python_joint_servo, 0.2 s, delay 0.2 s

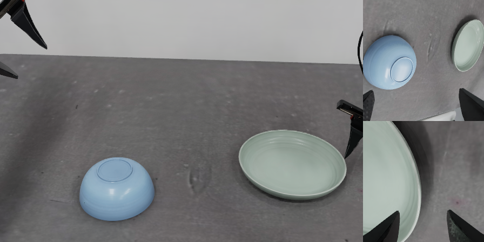R joints -16 107 78 -60 -24 0, 348 -335 64, 7 34 -94, -24 -91 -35, 38. L joints 7 98 103 -86 42 -14, 339 231 247, 16 -62 -77, 25 -72 64, 66. Camera -338 -62 592, 83 5 -56, 6 -100 0
right.servo_j([-0.277, 1.862, 1.369, -1.043, -0.421, 0.003])
right.gripper.move(0.038)
left.servo_j([0.116, 1.716, 1.789, -1.496, 0.727, -0.249])
left.gripper.move(0.066)

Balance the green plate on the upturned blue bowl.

right.servo_j([-0.247, 1.879, 1.304, -0.934, -0.423, 0.045])
right.gripper.move(0.028)
left.gripper.move(0.067)
